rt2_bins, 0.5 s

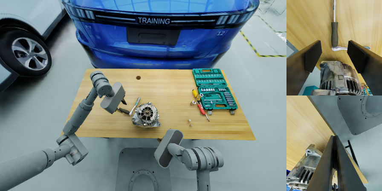R 328 -95 86, 19 11 -98, -82 57 -9, 0. L 528 144 95, -5 -13 -99, 92 -40 0, 56. Base. Head 0 63. Camera 305 0 710, 45 1 -89, 1 -100 0

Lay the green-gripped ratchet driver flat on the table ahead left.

0 128 128 128 128 128 128 255 129 126 116 128 128 128 92 128 128 128 128 128
